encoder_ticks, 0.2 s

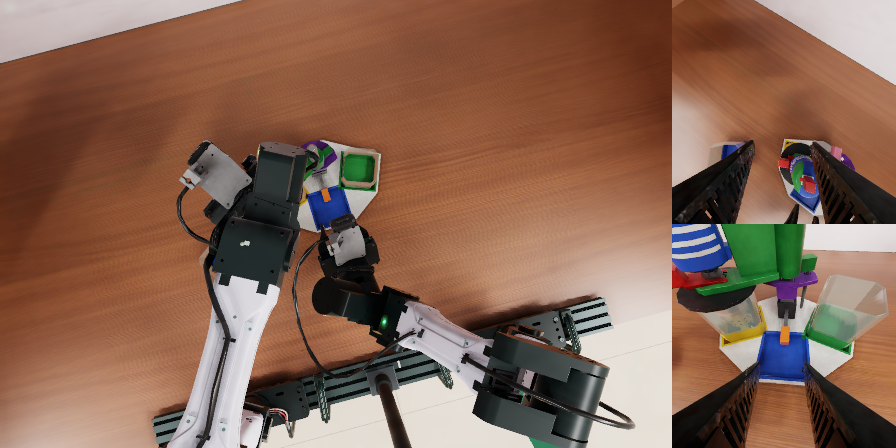R joints 57 103 38 19 40 35, 296 11 49, 84 9 -54, 10 -99 -1, 45. L joints -28 101 88 -57 -33 -57, 391 147 201, 52 33 -78, 58 -82 4, 59. Camera 263 22 888, 4 -1 -100, -26 -97 0
2701,3224,2481,2267,2507,2451,45,1734,3194,3054,1395,1675,1397,59

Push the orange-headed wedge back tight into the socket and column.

2696,3235,2493,2268,2518,2459,45,1742,3197,3043,1389,1661,1399,60
